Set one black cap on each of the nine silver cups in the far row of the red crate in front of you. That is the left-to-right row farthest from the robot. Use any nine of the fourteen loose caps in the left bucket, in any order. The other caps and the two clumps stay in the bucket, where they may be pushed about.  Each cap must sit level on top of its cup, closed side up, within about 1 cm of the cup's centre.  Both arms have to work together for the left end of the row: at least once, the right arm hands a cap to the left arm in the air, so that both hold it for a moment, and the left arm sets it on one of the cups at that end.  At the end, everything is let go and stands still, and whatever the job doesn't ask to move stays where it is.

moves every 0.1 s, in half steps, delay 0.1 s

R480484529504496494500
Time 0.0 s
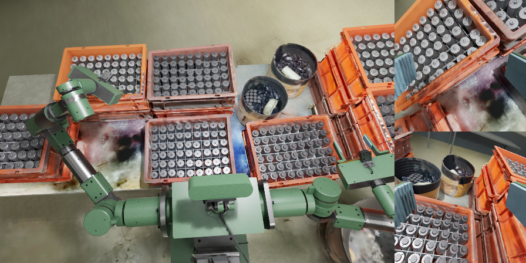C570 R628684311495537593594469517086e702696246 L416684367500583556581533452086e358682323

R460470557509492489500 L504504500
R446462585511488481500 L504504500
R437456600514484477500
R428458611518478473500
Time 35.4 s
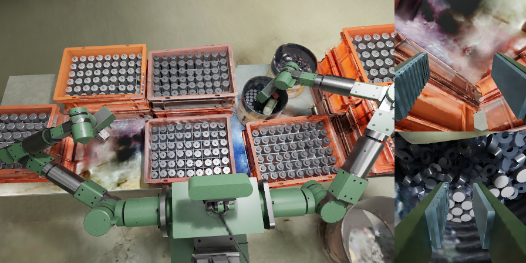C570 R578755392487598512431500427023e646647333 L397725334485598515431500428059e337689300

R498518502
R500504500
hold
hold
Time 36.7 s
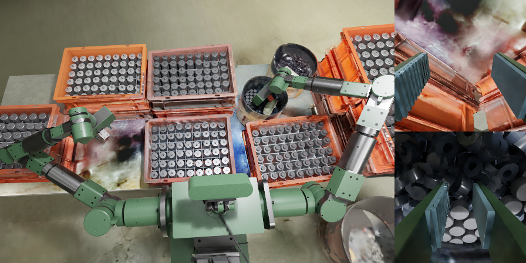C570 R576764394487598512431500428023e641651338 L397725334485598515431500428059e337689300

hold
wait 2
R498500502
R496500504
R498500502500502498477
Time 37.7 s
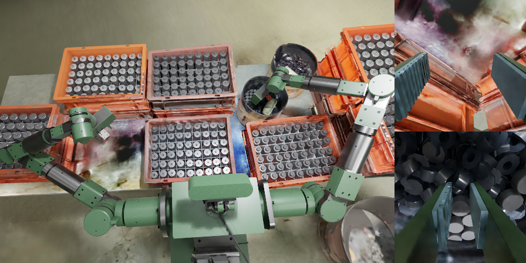C570 R575764395488598513431500428017e639650339 L397725334485598515431500428059e337689300

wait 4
R502484498
R504468496
R505450490
R503436486
R498412470
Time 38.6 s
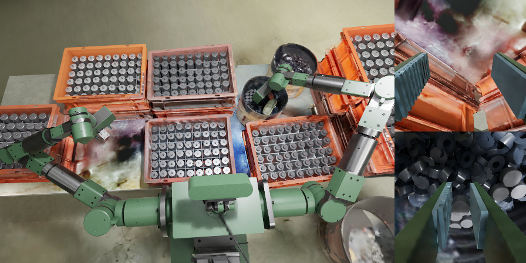C570 R576755393488598512430500428017e641645334 L397725334485598515431500428059e337689300

R493394453e502430436
R472398438502502502490e487422431
R455410427
R429448419502502500490
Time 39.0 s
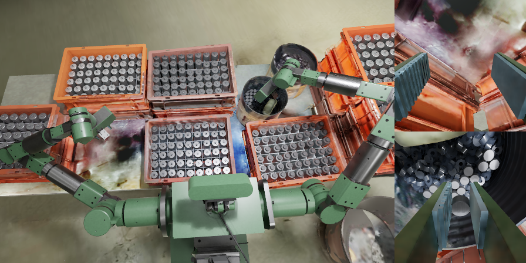C570 R570734380486598512430499429017e638633323 L397725334485598515431500428059e337689300

R407486420
R390502433500502500490
R381510444e379460486
R374510460e365466485
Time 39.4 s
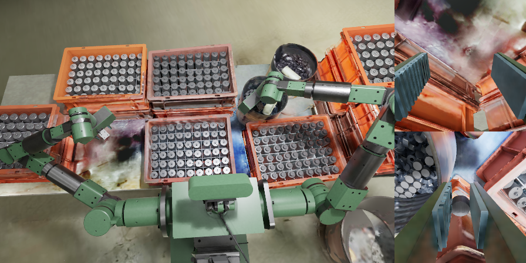C570 R547734364486598512428499431017e622625319 L397725334485598515431500428059e337689300

R372512469502500500490
R371512473
R369514473500502500490
R369512475e375510484
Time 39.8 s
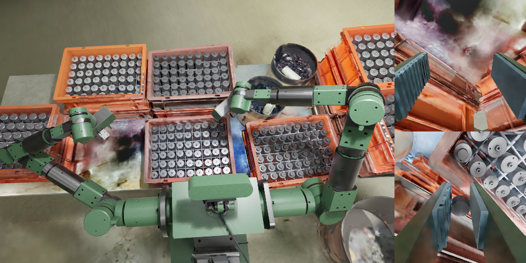C570 R519735359486598514427499432017e596623317 L397725334485598515431500428059e337689300

R369514473e375514478
R371514473502500500490
R372514471
R372514471500502500490
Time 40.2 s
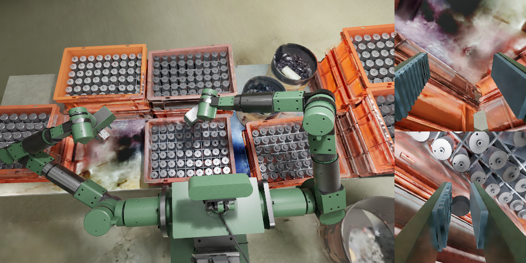C570 R491737354485598515426499432017e571628315 L397725334485598515431500428059e337689300

R371514473
R399530479
R429544485500500500490
R460556493
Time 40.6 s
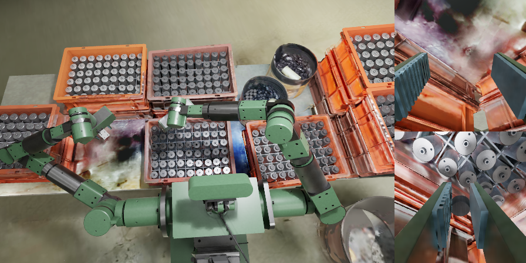C570 R470743350486598515425499434017e555639316 L397725334485598515431500428059e337689300

R484564501
R494558502
R496552500
R498534500
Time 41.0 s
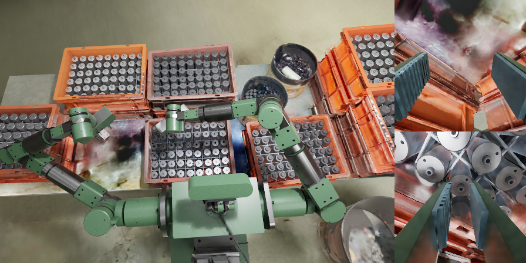C570 R467755351485598515425499434017e554650326 L397725334485598515431500428059e337689300

R500520500
R500508500e507514516
Re507510513
hold
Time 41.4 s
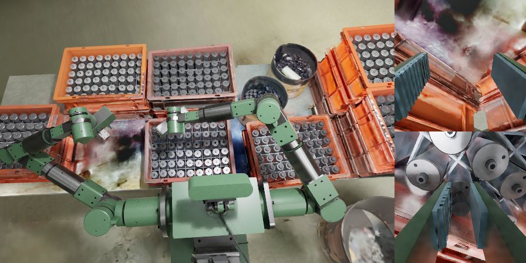C570 R467758350485598515425499433017e554654329 L397725334485598515431500428059e337689300

hold
hold
R500506500
R502512498
R502514498
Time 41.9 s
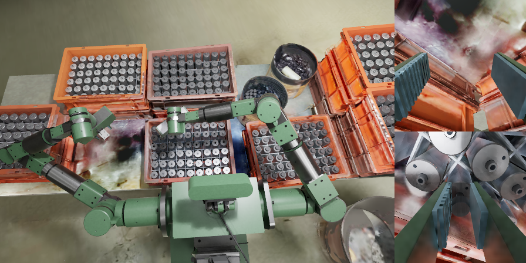C570 R467759350485598515425499434017e554655331 L397725334485598515431500428059e337689300

R502514498e511522523
R502508498500500500514e511520523
R500504498500500500506
hold
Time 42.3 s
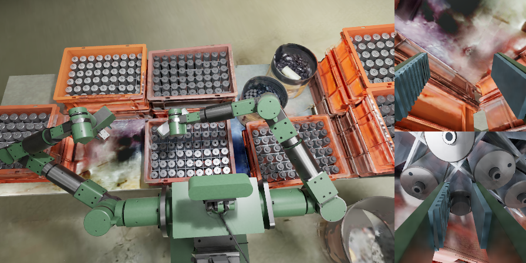C570 R467761350485598515425499434025e555658333 L397725334485598515431500428059e337689300

hold
hold
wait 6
R502482500
R502466500
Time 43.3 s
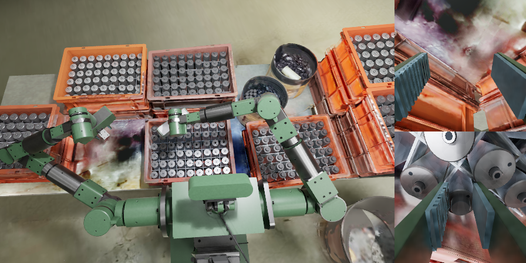C570 R467760349485598515425499434022e556656332 L397725334485598515431500428059e337689300

R502440498
R504418496e522468493
R524418502e540462499
R544426505500498500500
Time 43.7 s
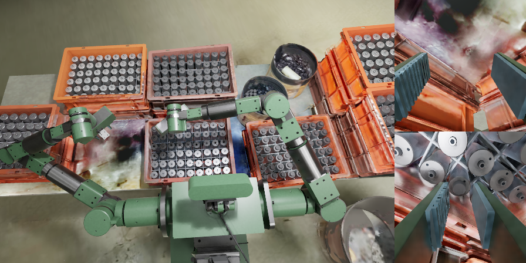C570 R469745349485598515425499434022e562651332 L397725334485598515431500428059e337689300

R583452516500494500500
R617478526500494500500
R632486531500494500500
R632486529500492500500e619448494
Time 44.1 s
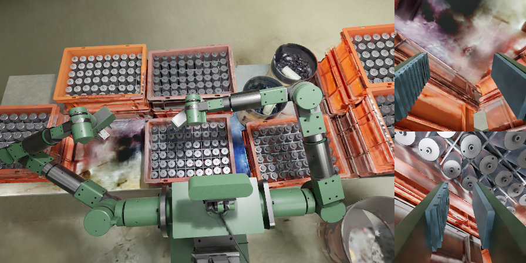C570 R492738353485598513429499430022e581642334 L397725334485598515431500428059e337689300

R634486531498492500500e616446480
R633486527500494500500
R632484529500494500500
R632484531500494500500
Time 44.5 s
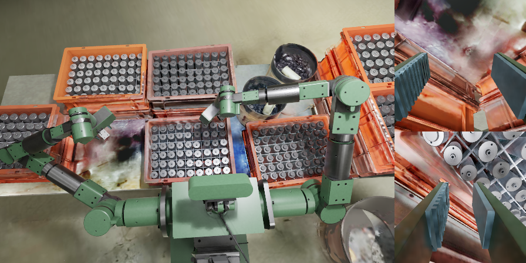C570 R520736358485598512434499425022e607634331 L397725334485598515431500428059e337689300

R632488531500494500500e613480465
R632488531500494500500e607480457
R630486539500494500500
R625486548500492500500
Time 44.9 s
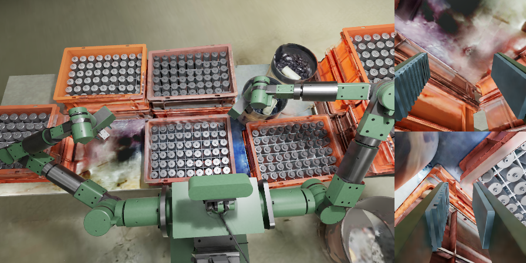C570 R549733365485598511439499421022e630633326 L397725334485598515431500428059e337689300

R616492566500494498500e579518481
R607496579498494500500e559520488
R583538576498494500500
R562576568500492500500
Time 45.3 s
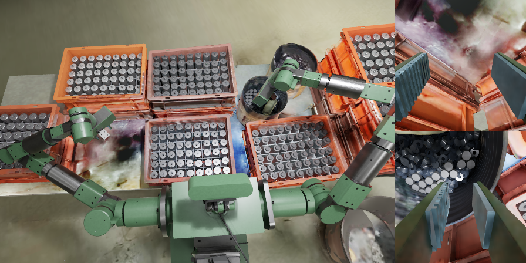C570 R571734381485598511444500417022e644638325 L397725334485598515431500428059e337689300

R535584542500492500500
R515578523e488524529
R501562512e478510523
R498548506
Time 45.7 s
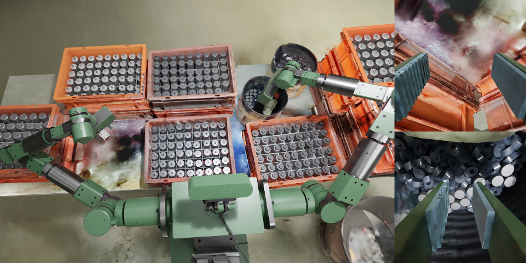C570 R576751387485598510447500415022e646645331 L397725334485598515431500428059e337689300

R496540504
R496534504
R498518502
R500506500
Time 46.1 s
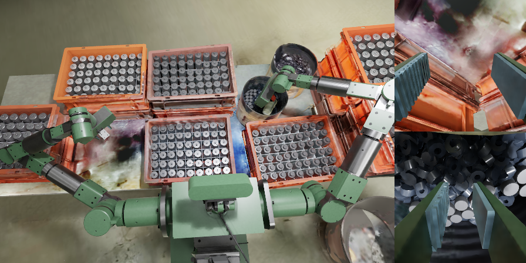C570 R575757388485598510447500415022e644647334 L397725334485598515431500428059e337689300

hold
hold
R498512500
R496524502
R496528502
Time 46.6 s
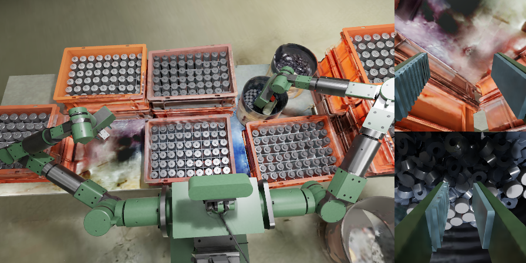C570 R574760389485598510447500415022e643648335 L397725334485598515431500428059e337689300

R496528502
R496520502
R498512502
R492504505
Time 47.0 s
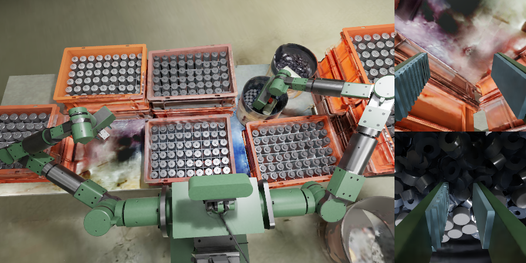C570 R574764389485598510447500415022e641650338 L397725334485598515431500428059e337689300

R485500509
R481500511e475496508
R481500509e475496508
R490500505
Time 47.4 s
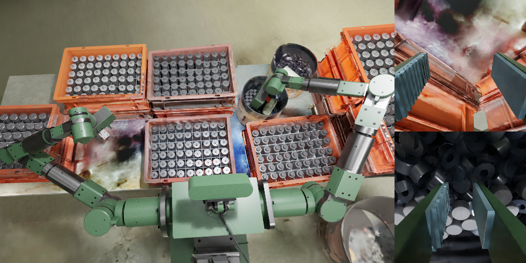C570 R570764391485598510447500415022e638650339 L397725334485598515431500428059e337689300

hold
hold
hold
R500500498500498498477
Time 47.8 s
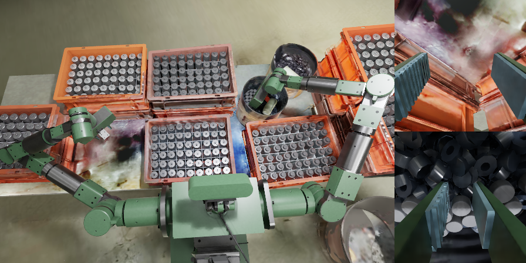C570 R570764391485598510447500415022e637650339 L397725334485598515431500428059e337689300

R500500498500498498477
R500500500500500500483
R500500500500500500483
R500500502500500500483
R502484500
R506468496
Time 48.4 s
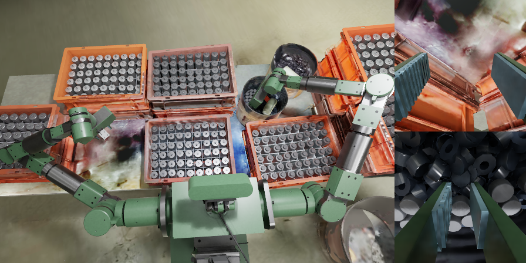C570 R570764391486599509447500415017e637649338 L397725334485598515431500428059e337689300

R509448493
R509434489500502500490
R510408477500508502490
R510388467502510502490e511428431
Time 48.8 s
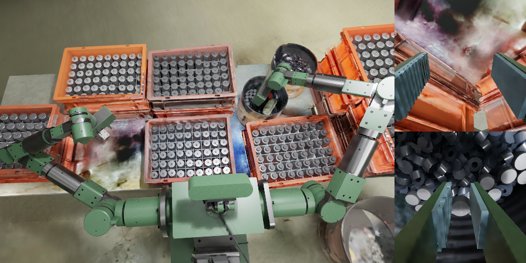C570 R572750388485599509445500416017e639642332 L397725334485598515431500428059e337689300

R484398447502512500490e487420425
R459410427502514500490
R425452421502512502490
R399490423502510500490
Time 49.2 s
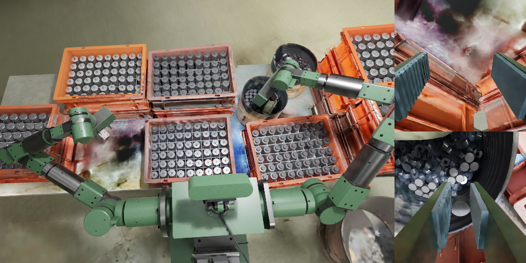C570 R563732374485598512436500423017e633629320 L397725334485598515431500428059e337689300

R384508438502510500490e381450476
R379512452502510500490e365458477
R372512461502510500490
R372514469500510500490
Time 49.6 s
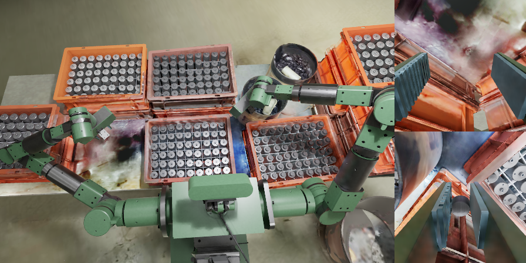C570 R538734362486598513430500429017e610621315 L397725334485598515431500428059e337689300

R369516473500510498490
R369514475502510500490e363506477
R369516473502510500490e366512471
R370516469500510498490
